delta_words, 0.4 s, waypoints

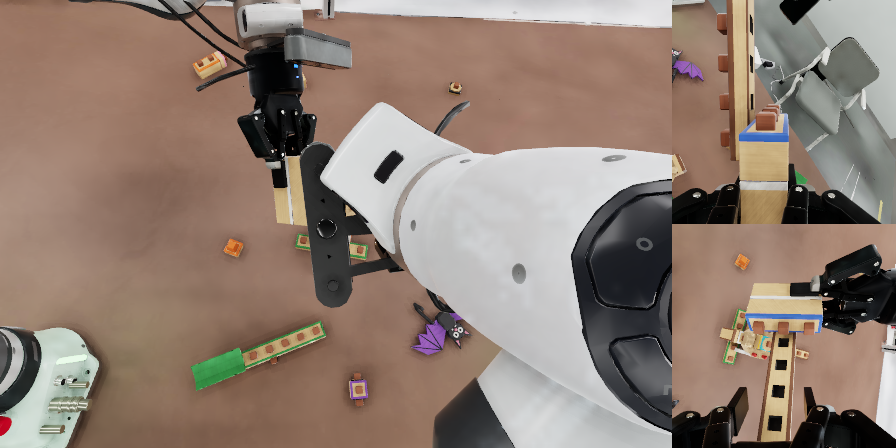R 59 391 194, -12 86 50, -13 -52 85, 53. L -53 471 258, 12 56 -82, -57 -64 -52, 32. Camera 790, 3 93 37, 100 -3 0

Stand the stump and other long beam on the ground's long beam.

R left 11 up 12 tipleft 1 open 1 L right 7 up 11 near 8 tipnear 3 tipright 3 close 32
